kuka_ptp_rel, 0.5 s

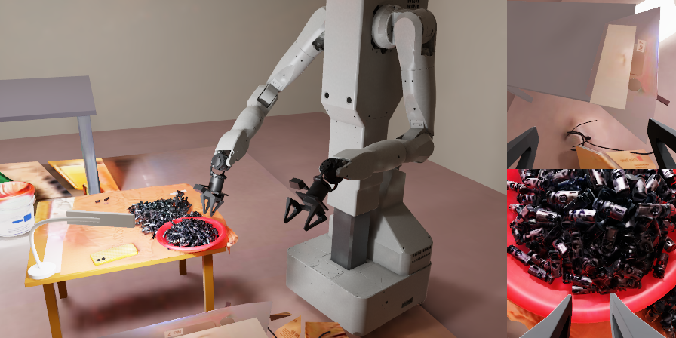R joints -23 -34 52 68 -56 -38 -12, 604 -223 80, 41 12 -90, 27 -96 0, 30. L joints -7 8 1 -96 1 39 -1, 589 293 237, 77 9 -63, 1 -99 -13, 89. Torso joints -310. Base. Camera 1453 1257 885, -55 -76 -34, -81 59 0

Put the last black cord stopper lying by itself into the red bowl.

R: PTP_REL {A1 -2.86, A2 -8.35, A3 7.49, A4 0.75, A5 7.65, A6 5.40, A7 17.43}
R: GRIP(34.4)
